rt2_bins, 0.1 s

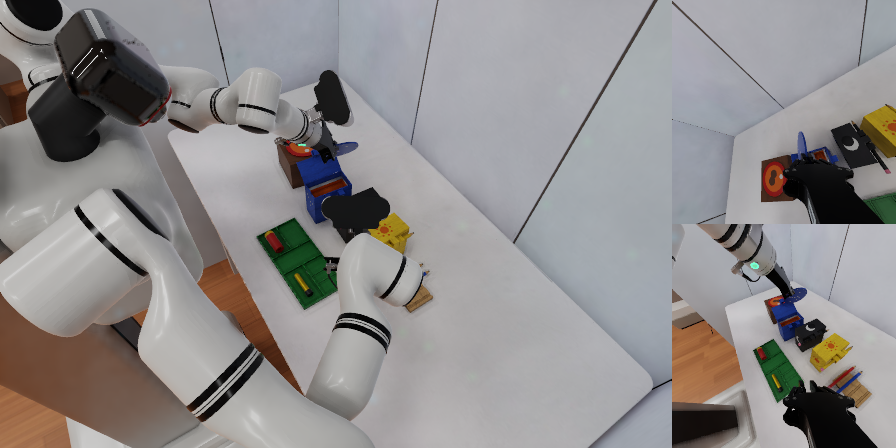R 301 -143 162, 18 54 -82, 87 -48 -12, 15. L 426 105 206, 57 31 -76, -22 -83 -51, 4. Camera 66 -501 847, 31 52 -80, 85 -52 0

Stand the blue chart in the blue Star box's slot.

0 128 128 128 128 128 128 200 126 126 128 120 137 135 255
